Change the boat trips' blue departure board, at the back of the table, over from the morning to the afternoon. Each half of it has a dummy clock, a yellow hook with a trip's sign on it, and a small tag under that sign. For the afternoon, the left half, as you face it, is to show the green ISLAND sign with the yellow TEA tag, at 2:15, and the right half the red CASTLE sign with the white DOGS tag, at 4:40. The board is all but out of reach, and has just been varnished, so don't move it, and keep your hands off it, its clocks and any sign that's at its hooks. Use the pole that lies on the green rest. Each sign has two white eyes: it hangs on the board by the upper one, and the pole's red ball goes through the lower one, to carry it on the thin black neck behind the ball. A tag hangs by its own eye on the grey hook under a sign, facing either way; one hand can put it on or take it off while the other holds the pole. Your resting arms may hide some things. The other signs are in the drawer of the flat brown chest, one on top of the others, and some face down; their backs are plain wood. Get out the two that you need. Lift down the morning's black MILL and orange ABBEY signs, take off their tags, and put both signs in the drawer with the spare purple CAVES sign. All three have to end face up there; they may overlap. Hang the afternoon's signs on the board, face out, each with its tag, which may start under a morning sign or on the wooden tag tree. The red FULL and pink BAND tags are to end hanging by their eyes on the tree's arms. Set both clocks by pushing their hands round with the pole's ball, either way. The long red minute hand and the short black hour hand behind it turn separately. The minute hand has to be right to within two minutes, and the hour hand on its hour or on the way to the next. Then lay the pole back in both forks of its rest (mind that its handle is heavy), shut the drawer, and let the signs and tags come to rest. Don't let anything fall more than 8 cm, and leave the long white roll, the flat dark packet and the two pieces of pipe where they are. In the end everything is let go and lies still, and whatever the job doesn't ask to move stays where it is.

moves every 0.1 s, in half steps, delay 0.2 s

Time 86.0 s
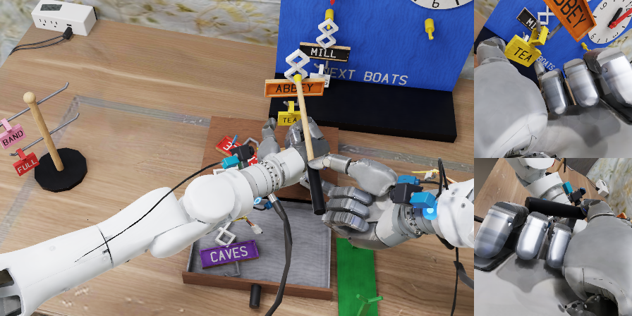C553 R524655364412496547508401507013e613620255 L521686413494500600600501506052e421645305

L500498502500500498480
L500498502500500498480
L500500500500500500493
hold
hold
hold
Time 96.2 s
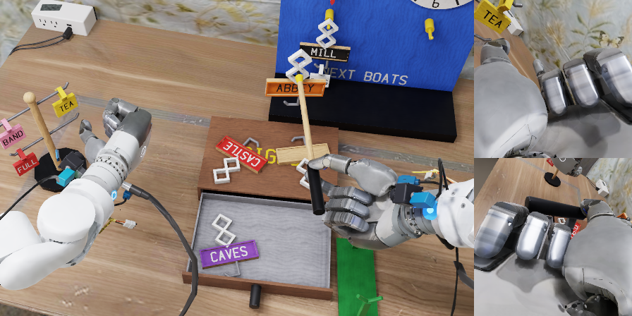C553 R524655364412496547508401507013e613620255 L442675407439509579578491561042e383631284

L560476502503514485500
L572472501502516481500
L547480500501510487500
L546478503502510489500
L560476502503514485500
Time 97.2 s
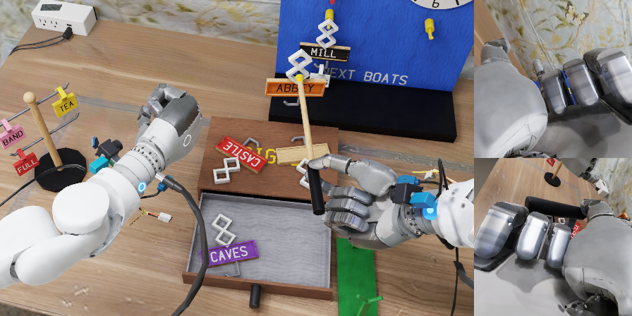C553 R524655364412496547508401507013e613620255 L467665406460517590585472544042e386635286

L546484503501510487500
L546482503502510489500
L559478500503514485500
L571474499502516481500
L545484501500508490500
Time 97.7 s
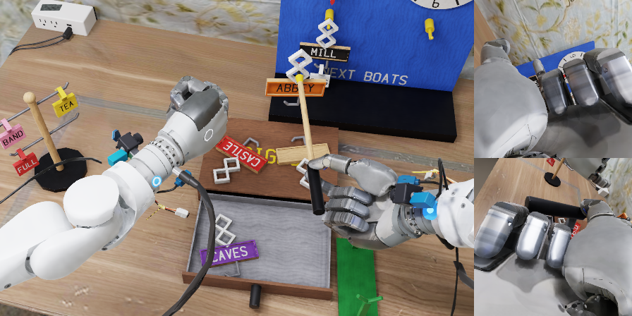C553 R524655364412496547508401507013e613620255 L481660406473519594586460532042e390638288

L546482503502510489500
L562478501503514485500
L572476501502516481500
L545484501500510488500
L546482503502510489500
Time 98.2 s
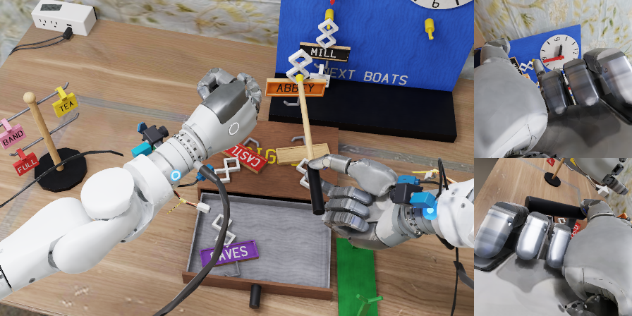C553 R524655364412496547508401507013e613620255 L496655406488520597583448521042e397642291

L560478502503514485500
L567474500503514483500
L546482503500508490500
L539484502500508490500
L539486500502510489500
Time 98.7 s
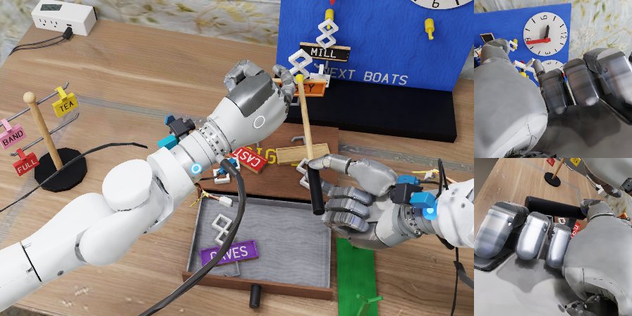C553 R524655364412496547508401507013e613620255 L509650406499520598579440513042e403645294

L537488500500508492500
L529490502501506494500
L525488501501506494500
L520492500501504496500
L518492500501502496500
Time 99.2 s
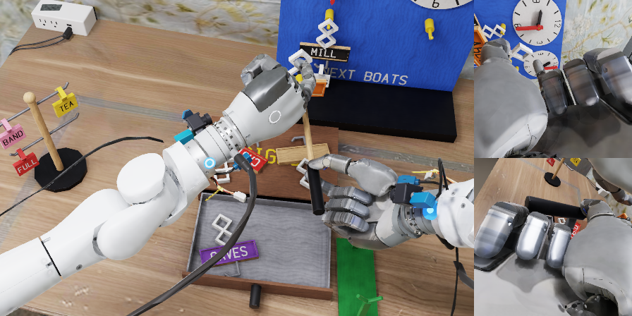C553 R524655364412496547508401507013e613620255 L515648405506519598576435508042e407646296

L518494500499504496500
L518494500499504496500
L517492503501504496500
L513494501
L504498501
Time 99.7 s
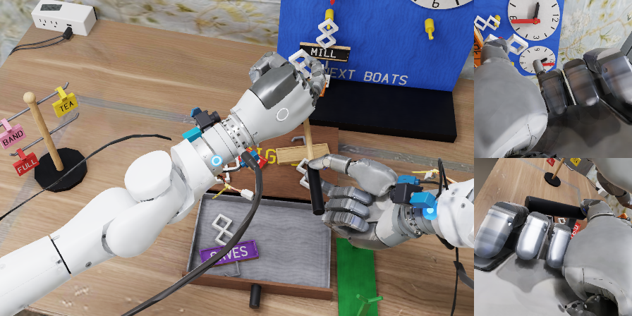C553 R524655364412496547508401507013e613620255 L519647405510518598574432505042e410647297

hold
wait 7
L507506515
L514512526
L514514526
L511510522
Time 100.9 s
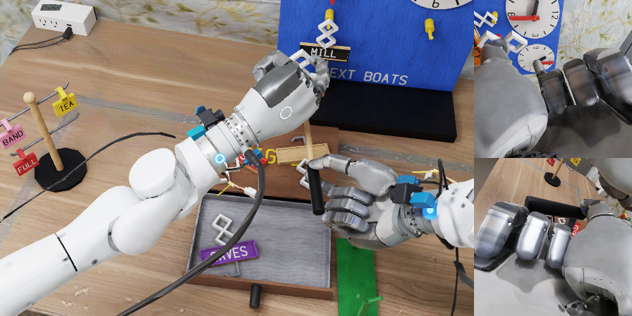C553 R524655364412496547508401507013e613620255 L521648408510518598573432505042e413647298

L505506515
L503502514
L501500514
L501500514
L501500514
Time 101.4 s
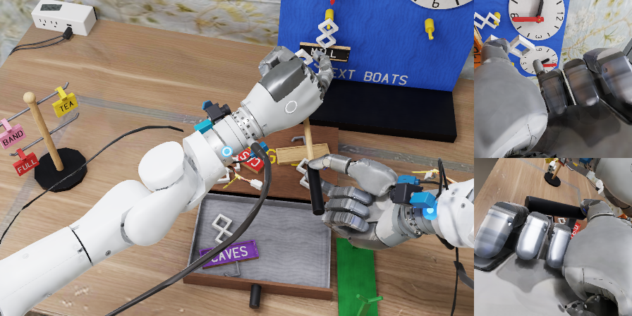C553 R524655364412496547508401507013e613620255 L522650412510518598573432505042e417647301

L501500516
L500500512
L499498506
hold
hold
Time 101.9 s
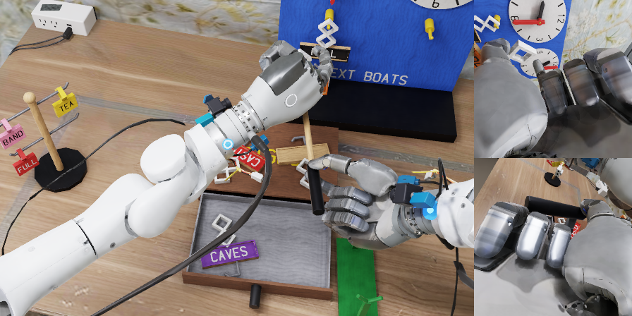C553 R524655364412496547508401507013e613620255 L522650415510518598573432505042e418647302

hold
L500500500500502500477
L500500500500502500477
L498502502500500502494
hold
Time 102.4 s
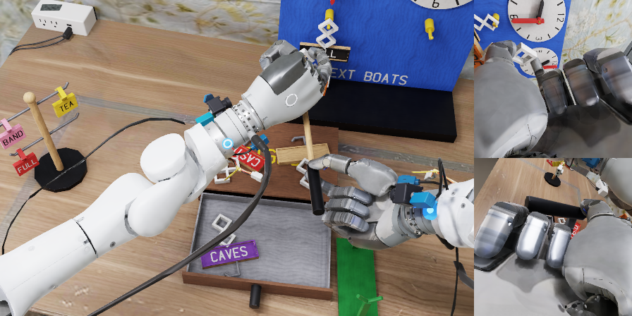C553 R524655364412496547508401507013e613620255 L523650415511518598573432504025e418647302

hold
hold
L500500500500500500506
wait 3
L500492500500500500490
L500484500
L499486515
L498492529
L497496535
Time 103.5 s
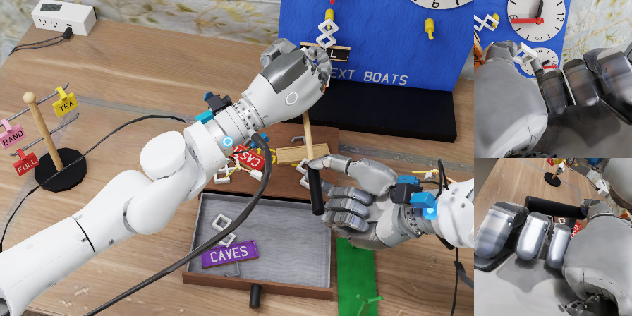C553 R524655364412496547508401507013e613620255 L522648416511518598574433504025e419646303

L499494533
L500494537
L500496541
L472504522491500498490
L445514501483500497490
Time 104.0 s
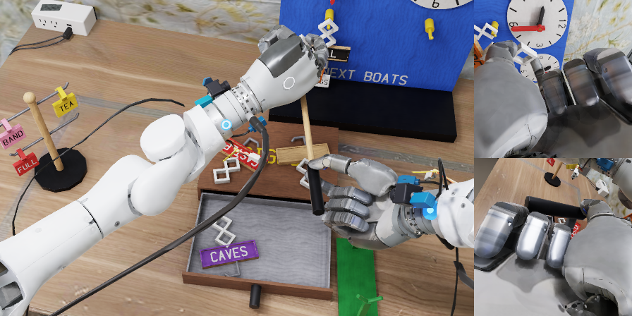C553 R524655364412496547508401507013e613620255 L522649424511519598574433505025e419644306

L427522493480500500490
L454520493488500500490
L458522486484500501490
L454534475471500500490
L457524482480500500490
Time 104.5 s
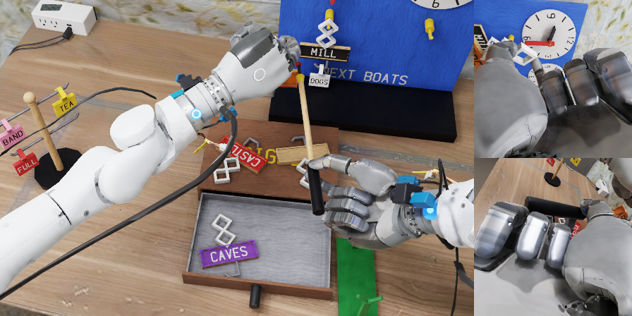C553 R524655364412496547508401507013e613620255 L509654422512535593573434516025e411642304

L480528473478500501490
L494542460467502501490
L496546454463502500490
L496544454463502500490
L500544453463502500490
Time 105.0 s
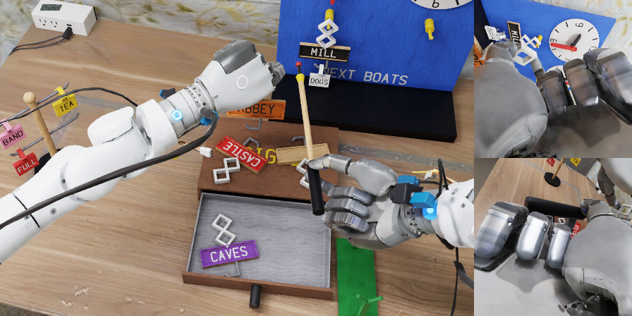C553 R524655364412496547508401507013e613620255 L505664414512559579574441533025e404640302

L498546453464502501490
L499544455464502501490
L499544455463502500490
L499542457463502500490
L498542460463500500490
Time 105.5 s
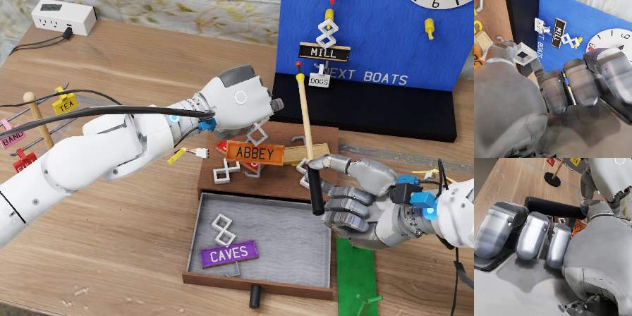C553 R524655364412496547508401507013e613620255 L506677401514583554575456549025e402638301

L498542462463500500490
L502542459463502500490
L502542459463502500490
L504544458463502500490
L509546457464502501490
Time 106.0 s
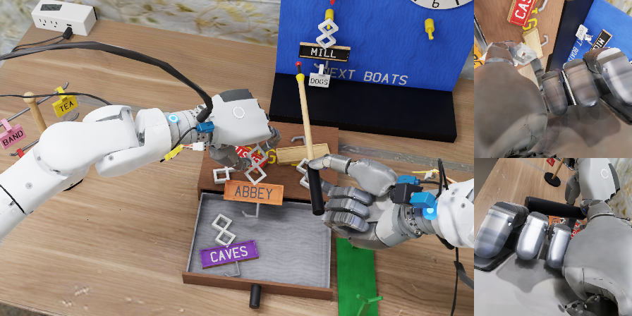C553 R524655364412496547508401507013e613620255 L505689390514596523576475560025e405638304

L515544456464502501490
L536536456469502498490
L547532462475502499490
L546524466480502500490
L542516475485500499490
